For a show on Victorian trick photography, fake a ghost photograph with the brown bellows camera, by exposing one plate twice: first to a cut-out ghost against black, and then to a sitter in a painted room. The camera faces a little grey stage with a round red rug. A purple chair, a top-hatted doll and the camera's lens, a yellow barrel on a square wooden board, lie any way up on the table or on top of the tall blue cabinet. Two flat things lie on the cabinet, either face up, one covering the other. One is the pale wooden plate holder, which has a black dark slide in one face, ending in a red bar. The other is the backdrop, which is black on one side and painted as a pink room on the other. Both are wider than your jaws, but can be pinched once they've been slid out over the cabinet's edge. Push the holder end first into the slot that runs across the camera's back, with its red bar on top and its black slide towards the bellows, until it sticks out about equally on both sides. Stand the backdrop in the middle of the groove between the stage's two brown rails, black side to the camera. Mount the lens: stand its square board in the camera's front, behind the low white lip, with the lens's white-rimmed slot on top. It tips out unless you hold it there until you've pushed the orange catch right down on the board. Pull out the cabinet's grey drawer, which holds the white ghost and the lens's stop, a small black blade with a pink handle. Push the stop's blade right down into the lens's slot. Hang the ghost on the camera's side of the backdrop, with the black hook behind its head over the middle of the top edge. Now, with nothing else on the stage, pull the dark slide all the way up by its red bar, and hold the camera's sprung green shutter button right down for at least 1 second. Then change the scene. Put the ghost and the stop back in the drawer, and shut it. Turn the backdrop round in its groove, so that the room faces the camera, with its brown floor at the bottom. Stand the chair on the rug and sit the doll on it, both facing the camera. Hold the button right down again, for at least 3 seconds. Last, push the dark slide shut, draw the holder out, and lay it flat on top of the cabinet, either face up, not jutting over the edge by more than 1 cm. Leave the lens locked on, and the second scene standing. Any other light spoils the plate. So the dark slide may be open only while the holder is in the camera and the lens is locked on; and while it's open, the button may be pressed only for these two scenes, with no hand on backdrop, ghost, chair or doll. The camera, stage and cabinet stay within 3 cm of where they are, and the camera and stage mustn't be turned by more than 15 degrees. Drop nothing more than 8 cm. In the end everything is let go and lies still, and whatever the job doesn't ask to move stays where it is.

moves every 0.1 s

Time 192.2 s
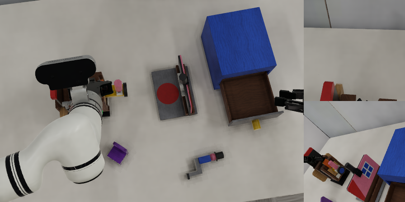C575 R564689303415547525552562559030e617630237 L466698315492582557599500515000e424628248

hold
hold
hold
hold
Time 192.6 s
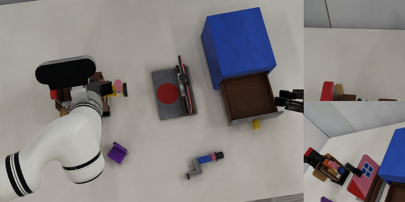C575 R564689303415547525552562559030e617630237 L466698315492582557599500515000e424628248

hold
hold
L500488500
L500475500
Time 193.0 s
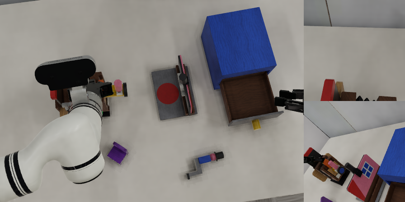C575 R564689303415547525552562559030e617630237 L466696314492583556599500515000e425627249

L514472501500501497500
L528479501500502494500
L532485500499503493500
L533488499498502494500
